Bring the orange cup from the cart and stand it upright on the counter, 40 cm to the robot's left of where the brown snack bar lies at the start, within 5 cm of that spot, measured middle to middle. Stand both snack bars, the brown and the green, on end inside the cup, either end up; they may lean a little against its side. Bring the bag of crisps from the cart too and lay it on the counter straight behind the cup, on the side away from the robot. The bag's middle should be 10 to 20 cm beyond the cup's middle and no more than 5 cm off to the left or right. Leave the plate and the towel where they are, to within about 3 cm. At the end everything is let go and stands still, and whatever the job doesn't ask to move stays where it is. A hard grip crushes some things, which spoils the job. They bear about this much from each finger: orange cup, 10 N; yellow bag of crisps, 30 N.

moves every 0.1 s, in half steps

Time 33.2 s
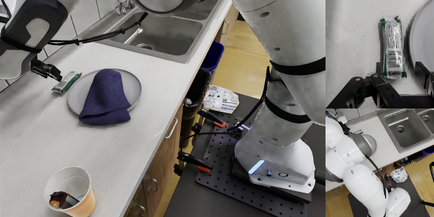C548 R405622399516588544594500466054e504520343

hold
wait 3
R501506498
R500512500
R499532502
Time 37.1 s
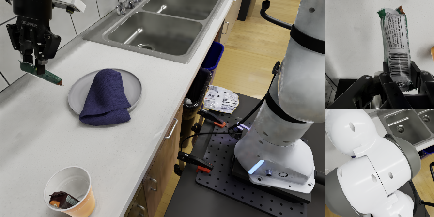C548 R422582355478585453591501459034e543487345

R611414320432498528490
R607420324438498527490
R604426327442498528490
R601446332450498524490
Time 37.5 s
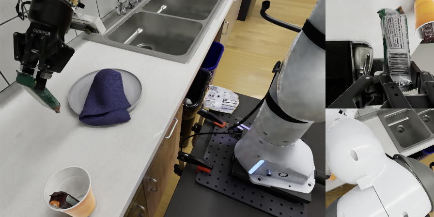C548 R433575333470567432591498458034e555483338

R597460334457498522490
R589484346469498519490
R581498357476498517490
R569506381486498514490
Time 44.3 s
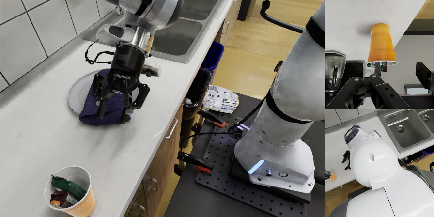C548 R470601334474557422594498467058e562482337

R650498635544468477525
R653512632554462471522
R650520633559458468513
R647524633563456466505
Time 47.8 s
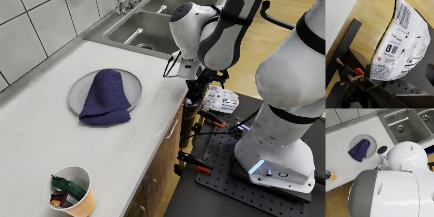C548 R548643397541591509589458516081e562483348

R511564496499500494500
R513560500498500493500
R516550502500500487492
R518538507502502481492
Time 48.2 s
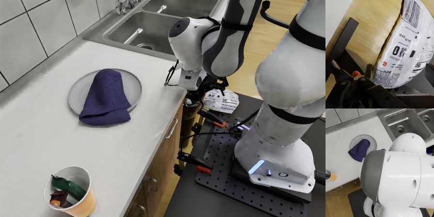C548 R550651396544589509588455517076e557486358

R518524507504502473477
R519512508506500464483
R514504508507498462486
R508500506507498462495
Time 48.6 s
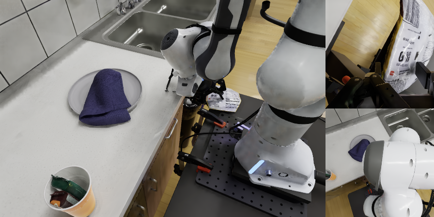C548 R553653397555583510582444515056e552490364

R505498504507498469500
R504496501504500475500
R504494498502500484493
R502492497502502488493
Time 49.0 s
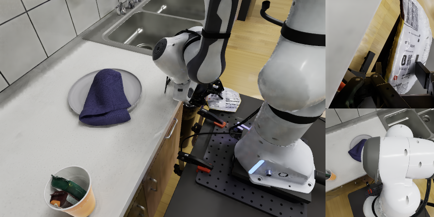C548 R553654398563576513575436515054e547493367

R504490495501502493482
R503490492501502493487
R501492493499502494482
R498496493500502497490
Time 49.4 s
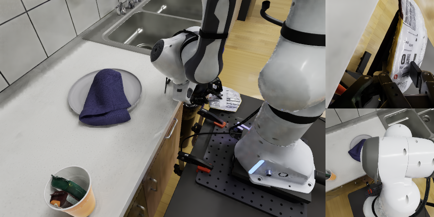C548 R554653398566574513573433514036e547493367

R498500493499502502464
R498502493498500503466
R497504495498500503467
R497504495498500503467
R497498495
R497494495
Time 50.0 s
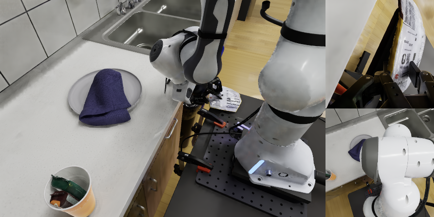C548 R554652398567573513572432513033e547493367

R498476493
R498460493
R496436492
R499418492499496502469
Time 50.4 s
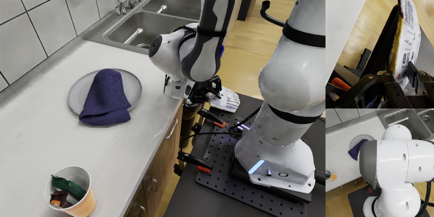C548 R553649397566574511573433513025e549490363

R499406492500496500473
R505402491501496498477
R512412494502494497477
R515428497504494495477
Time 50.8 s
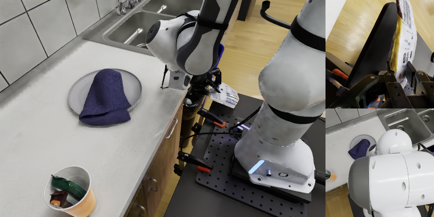C548 R551639395565576510575435513023e554485353

R518448499504494495490
R517464501502496494490
R517474501502496494490
R516478502502498494490
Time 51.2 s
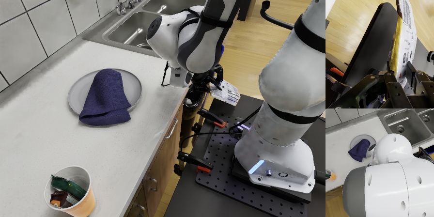C548 R551636394564576511575435513023e557484348

R515478504502496494490
R513478506502496494490
R511480506
R508486503
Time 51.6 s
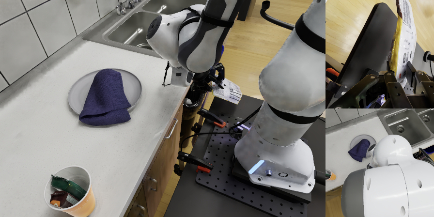C548 R552634395566574512573433514023e558483347

R503492502
hold
hold
hold
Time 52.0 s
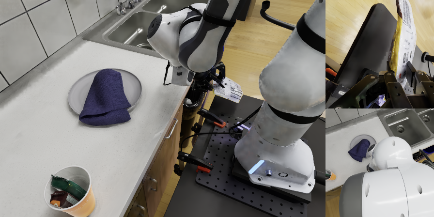C548 R553633395566574513573433514023e559483345

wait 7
R493498499
R486492499498502499490
R467476494500504497490
R450460489500506497490
R421438480498510496490
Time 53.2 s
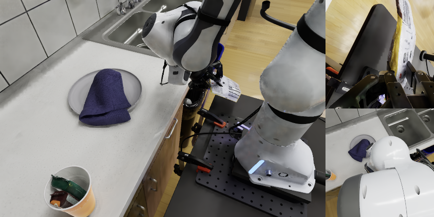C548 R549631394567573513572431513023e558483344

R402420475499512494490
R384410469499516494490
R374406466499520494490
R368414461497530495490
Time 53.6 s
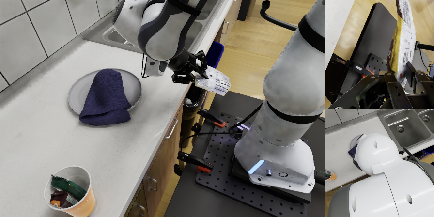C548 R533618390571570509570429508023e556483342

R362426459497542495490
R354446455495558493490
R347464452493568492490
R338478450492578491490
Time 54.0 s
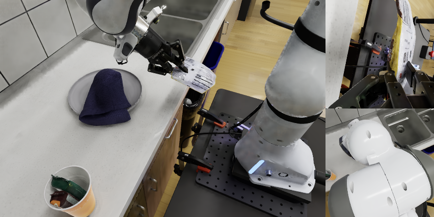C548 R517607384572569495569428494022e551485345

R332484451490584490490
R328486452490588487490
R327486454490588487490
R327484457490588487490
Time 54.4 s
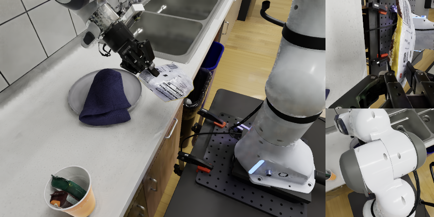C548 R491603374564566461558425468022e538493358

R328480460492588488490
R330480459492586488490
R335478460493582487490
R338486453493578487490
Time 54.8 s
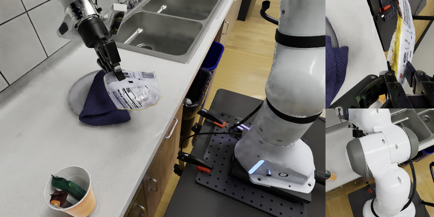C548 R471600367547563438541422453022e532499365

R342496445492576488490
R342514435495570491490
R344530429496568492490
R347544422498562493490
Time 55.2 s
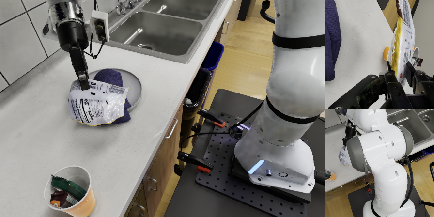C548 R447600355524558422519419445022e527504367

R351552414497558495490
R358560412497556495490
R366566411497554495490
R385572423497548495490
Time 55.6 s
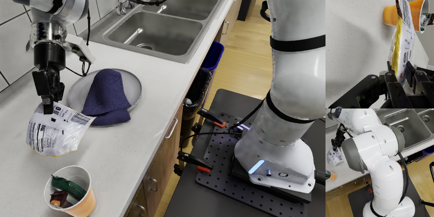C548 R426607340505557418506418444022e522507365

R400576433497542495490
R422584448498534493490
R438590459499528494490
R456590472499520494490
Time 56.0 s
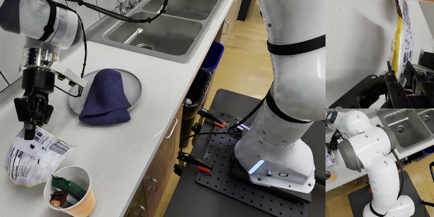C548 R417616330497556417499417444022e517512364

R465586483498516496490
R471572495498514496490
R472560503498512499490
R474544510500512500490
